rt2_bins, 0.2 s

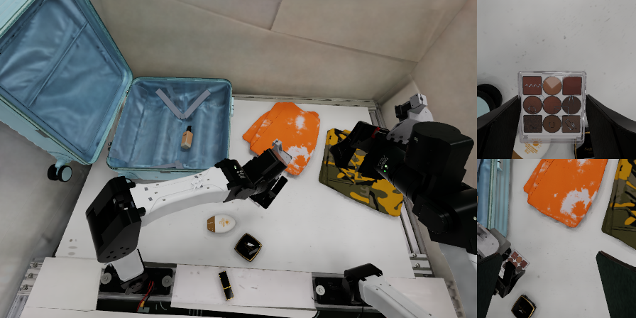R 249 -229 361, 88 18 -45, 4 -95 -31, 95. L 253 -38 127, 48 -35 -81, -62 -78 -4, 62. Camera -91 23 840, 54 1 -84, 5 -100 2

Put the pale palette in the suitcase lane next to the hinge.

0 128 128 128 128 128 128 2 145 167 137 133 130 166 130
